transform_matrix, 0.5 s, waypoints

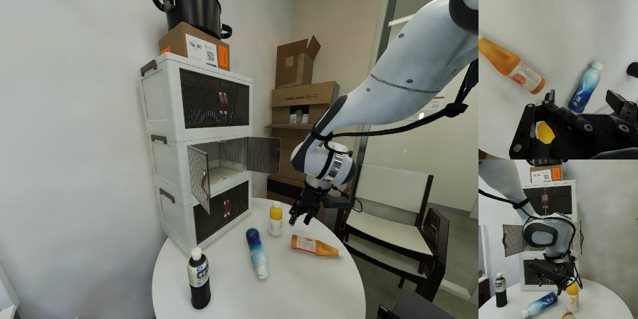R 482 -139 197, 14 29 -94, 6 95 31, 89. Camera 164 339 612, 82 -51 -25, -53 -85 -1
matrix: -0.988 0.061 0.143 0.482 0.101 0.950 0.294 -0.139 -0.118 0.305 -0.945 0.197; gripper: 0.089

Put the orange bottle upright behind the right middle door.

matrix: -0.803 -0.597 0.002 0.481 -0.597 0.803 0.005 -0.259 -0.005 0.003 -1.000 0.113
